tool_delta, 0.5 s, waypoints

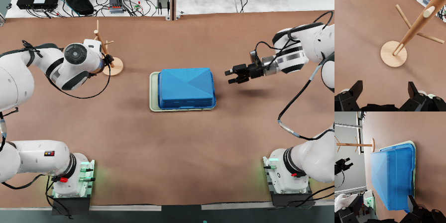R 290 912 543, -90 42 -5, 42 91 1, 89. L -339 840 565, -9 89 45, 81 -20 56, 89. Camera 1043, -2 93 37, 100 2 0

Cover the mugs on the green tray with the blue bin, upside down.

R502500501500500500500 L500501501500500500500
